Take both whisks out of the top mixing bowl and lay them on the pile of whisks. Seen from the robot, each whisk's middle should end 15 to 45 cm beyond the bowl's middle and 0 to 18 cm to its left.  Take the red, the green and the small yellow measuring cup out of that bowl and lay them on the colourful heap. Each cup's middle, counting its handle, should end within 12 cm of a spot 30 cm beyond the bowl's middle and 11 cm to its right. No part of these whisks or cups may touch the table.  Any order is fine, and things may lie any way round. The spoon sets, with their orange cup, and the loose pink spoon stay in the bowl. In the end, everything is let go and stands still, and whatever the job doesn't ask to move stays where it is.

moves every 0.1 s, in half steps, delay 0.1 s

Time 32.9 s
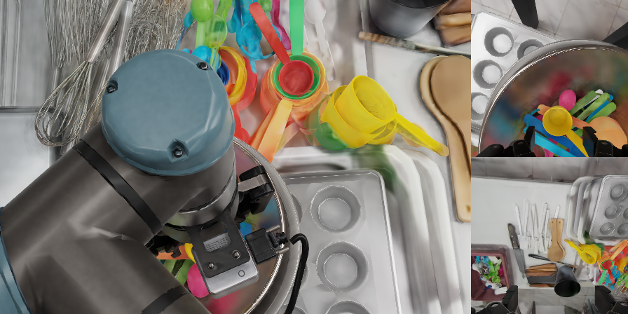C572 R583613280497587549400501492087 L489674286501600498408500461059

L498578496
L498556496500502500460
L498536496500502500460
L498522498500502500460
L500512498
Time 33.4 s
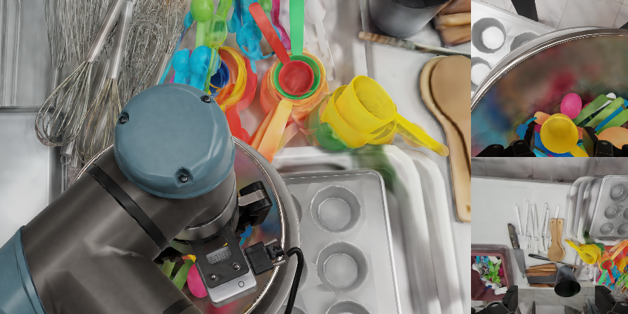C572 R583613280497587549400501492087 L489683286501600498408500461049

L500508498498500500460
L498506498498500500460
L498506498498500500460
L498506498498500500460
L498506498
